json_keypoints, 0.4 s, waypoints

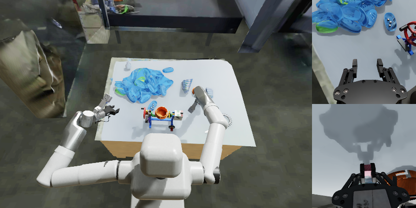R 625 -348 26, 26 -23 -94, 66 75 0, 11. L 437 316 235, 66 -39 -64, -50 -86 0, 39. Camera -122 19 1243, 51 1 -86, 3 -100 1
{"right": {"points": [593.5, -321.3, 138.2, 614.4, -360.1, 25.5, 635.3, -336.6, 25.6]}, "left": {"points": [357.4, 362.5, 311.9, 421.7, 290.2, 235.0, 451.6, 341.5, 234.8]}}

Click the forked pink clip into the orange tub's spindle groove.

{"right": {"points": [594.6, -322.7, 162.7, 620.1, -357.3, 50.2, 633.5, -342.2, 50.4]}, "left": {"points": [357.4, 362.6, 311.9, 421.6, 290.1, 234.9, 451.7, 341.7, 234.6]}}
